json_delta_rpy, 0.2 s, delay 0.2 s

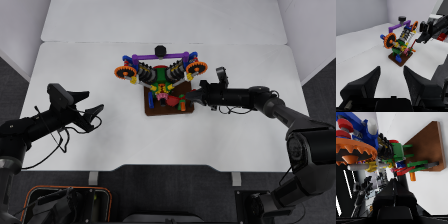R 349 -79 165, 23 88 -41, -12 -40 -91, 0. L 287 227 237, 66 -58 -49, -66 -75 -1, 59. Camera -1 3 849, 39 -1 -92, 1 -100 2

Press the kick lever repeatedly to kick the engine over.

{"right": {"position": {"x": -0.5, "y": 5.0, "z": 2.7}}, "left": {"grip": 0.60}}
